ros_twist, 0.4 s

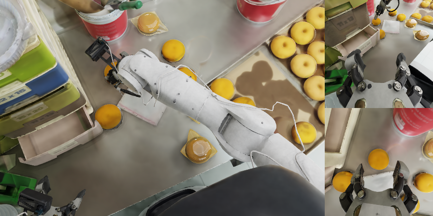R 637 -9 72, 53 20 -82, 43 -90 5, 89. L 329 247 178, 68 -62 -40, -67 -74 -1, 91. Camera 197 23 1001, 26 -12 -96, -42 -91 0

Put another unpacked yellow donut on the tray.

right_twist: {linear: {x: 0.006, y: 0.006, z: -0.026}, angular: {x: 0.00, y: 0.00, z: 0.00}}
right_gripper: {position: 0.089}
left_twist: {linear: {x: 0.000, y: 0.000, z: 0.000}, angular: {x: 0.00, y: 0.00, z: 0.00}}
left_gripper: {position: 0.091}
